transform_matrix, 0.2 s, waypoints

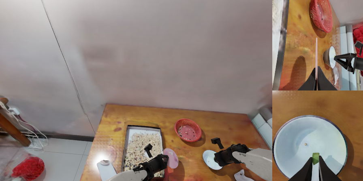R 466 -421 57, 23 7 -97, 28 -96 -1, 10. L 458 -118 108, 54 -75 -40, -2 -48 88, 2. Base. Camera 155 60 888, 74 -1 -67, -1 -100 1
right matrix: 0.934 0.275 0.226 0.466 0.266 -0.961 0.072 -0.421 0.237 -0.007 -0.971 0.057; gripper: 0.010
left matrix: 0.844 -0.022 0.536 0.458 0.461 -0.481 -0.746 -0.118 0.274 0.876 -0.396 0.108; gripper: 0.002
base: 0.000 0.000 0.000

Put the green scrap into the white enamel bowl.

right matrix: 0.932 0.266 0.247 0.471 0.254 -0.964 0.080 -0.411 0.259 -0.011 -0.966 0.055; gripper: 0.003
left matrix: 0.843 -0.021 0.537 0.459 0.462 -0.482 -0.744 -0.118 0.275 0.876 -0.397 0.107; gripper: 0.000
